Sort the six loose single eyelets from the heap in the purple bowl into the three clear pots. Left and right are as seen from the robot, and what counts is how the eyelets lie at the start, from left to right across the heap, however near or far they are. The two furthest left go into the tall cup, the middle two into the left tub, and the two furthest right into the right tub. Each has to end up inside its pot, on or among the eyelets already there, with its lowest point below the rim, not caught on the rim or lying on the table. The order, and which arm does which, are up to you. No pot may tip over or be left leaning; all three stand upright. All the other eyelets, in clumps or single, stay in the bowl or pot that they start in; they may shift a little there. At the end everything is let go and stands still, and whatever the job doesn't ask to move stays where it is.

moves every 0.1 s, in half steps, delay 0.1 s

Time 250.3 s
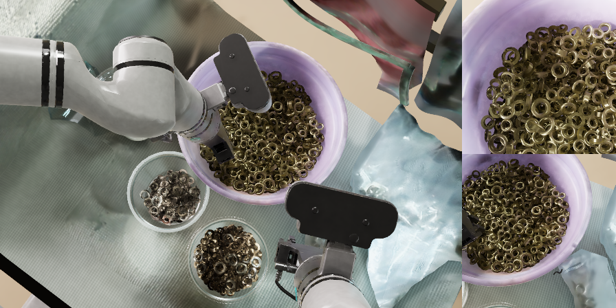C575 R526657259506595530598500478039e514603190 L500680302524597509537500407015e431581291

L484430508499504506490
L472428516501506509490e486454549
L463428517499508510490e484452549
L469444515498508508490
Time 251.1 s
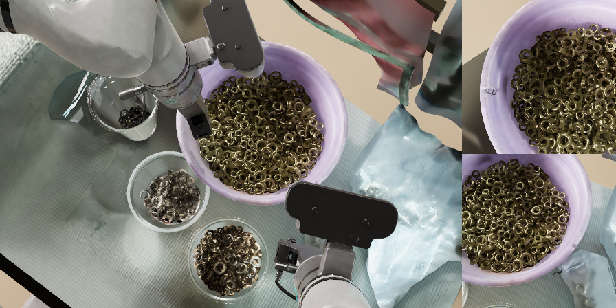C575 R526657259506595530598500478039e514603190 L492661305515599506530501405015e427571304

hold
L481496503498504504490
L460494509498508508490
L441494519499506510490
L431494523497506509490
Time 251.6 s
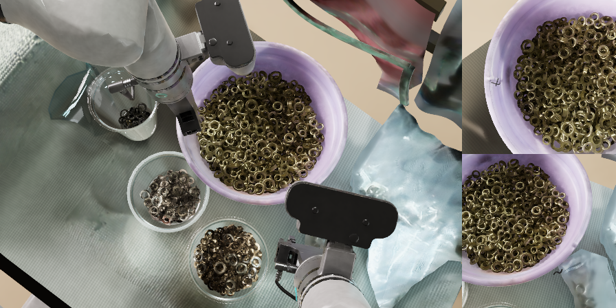C575 R526657259506595530598500478039e514603190 L485659306512599504526501403015e423570306

L426494526497506509490
L454496517499504506490
R494502513 L455500515499504506490
R491502527 L439502516498506508490
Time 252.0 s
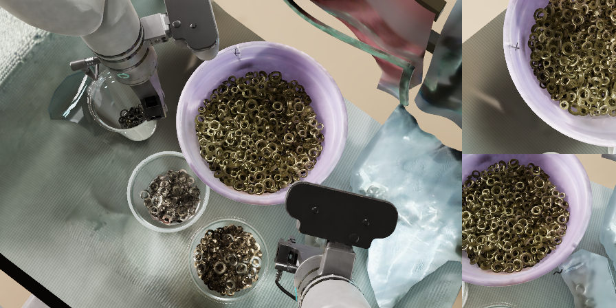C575 R526657260507595529598500478039e514603191 L474658310507600502521500402015e416570311

R488502534502500499500 L427502523498506511490
R486504549 L445528518498506508490
R481506562503502501500e508494545 L461554513499504506490
R481502552e510492534 L473548503
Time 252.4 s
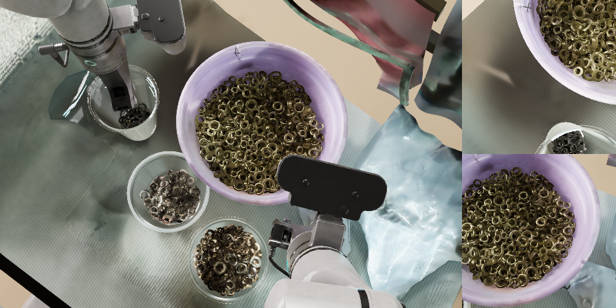C575 R523658269507595530597500476039e514603197 L462664314501600501517501401015e410571313

R488502544 L489550498
R488504548503500498500 L499564498
R485502543 L498554494e511536476
R484504539503500501500 L500536493e509526480
